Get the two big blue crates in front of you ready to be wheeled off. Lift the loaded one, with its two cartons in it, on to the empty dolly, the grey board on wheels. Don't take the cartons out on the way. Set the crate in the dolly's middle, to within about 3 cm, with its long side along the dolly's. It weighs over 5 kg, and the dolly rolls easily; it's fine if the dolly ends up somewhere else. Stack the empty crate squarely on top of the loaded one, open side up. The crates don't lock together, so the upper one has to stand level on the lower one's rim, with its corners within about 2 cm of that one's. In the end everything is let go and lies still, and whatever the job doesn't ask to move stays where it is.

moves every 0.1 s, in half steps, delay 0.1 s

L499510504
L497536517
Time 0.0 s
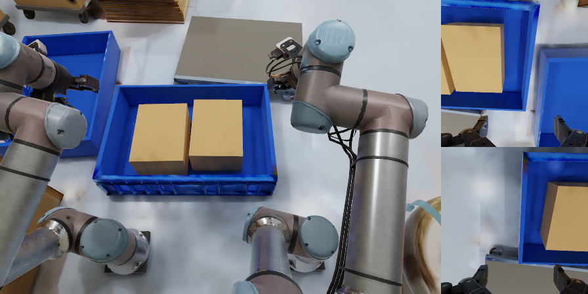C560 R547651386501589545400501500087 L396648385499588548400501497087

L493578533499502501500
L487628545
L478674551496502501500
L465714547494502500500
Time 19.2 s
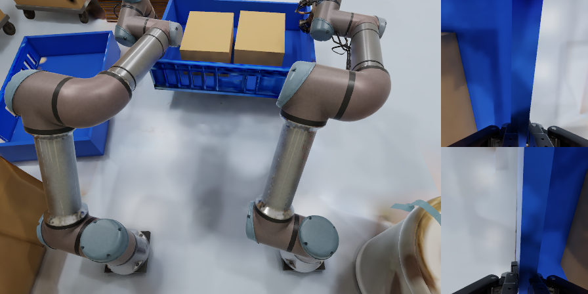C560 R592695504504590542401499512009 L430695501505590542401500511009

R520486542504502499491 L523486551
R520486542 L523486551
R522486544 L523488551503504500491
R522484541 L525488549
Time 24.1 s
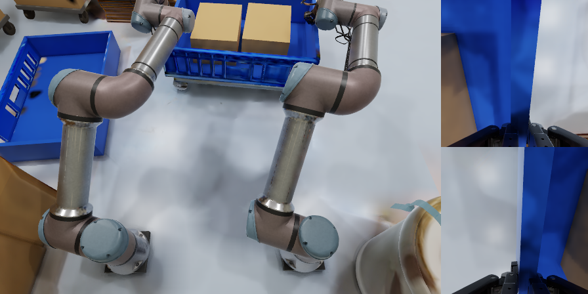C560 R601699522505590542401499513009 L439699522505591542401499514009

R501502501 L503504503
R501502501 L503504503
R500506500 L503504500
R500508500 L503506500
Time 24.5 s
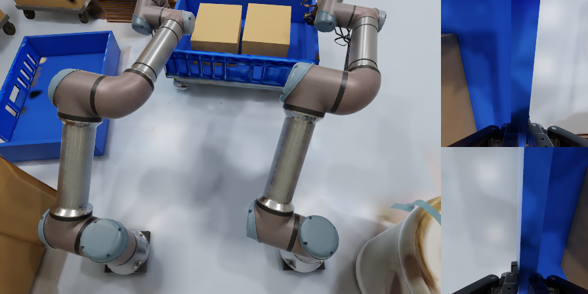C560 R601700523505590544401500513009 L439700522506590543401500514009

R503506494500502500491 L504506499
R504506487 L506506497
R508506474497504500491 L510506496499504499491
R511506463497506500491 L513506496499506499491
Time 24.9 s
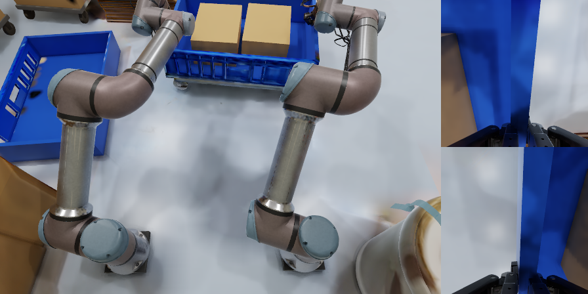C560 R602700522506589544401500514009 L439700523506590544401500514009

R512506456497508500491 L515506493499508499491
R500500500500500500491 L500500500500500500491
L500500500
R497500509 L487500504
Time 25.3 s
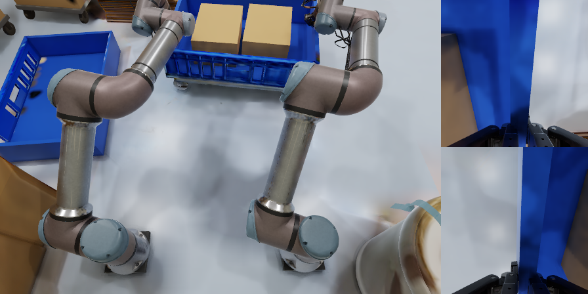C560 R602700521507589544401500515009 L440700522507589544401500515009

R493500518 L479500507
R493500516 L479500507
R495500511 L480500506
R499500507 L482500505
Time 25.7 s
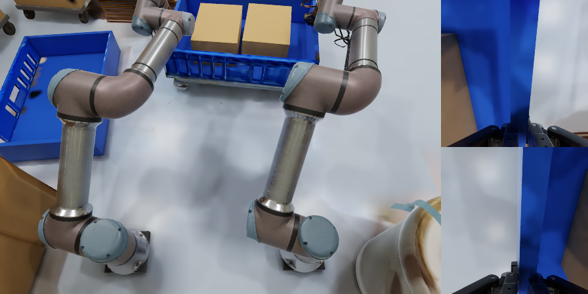C560 R601700522506589544401500514009 L439700523506589544401500514009

L486500503
L489500503
L490500502
L490500502
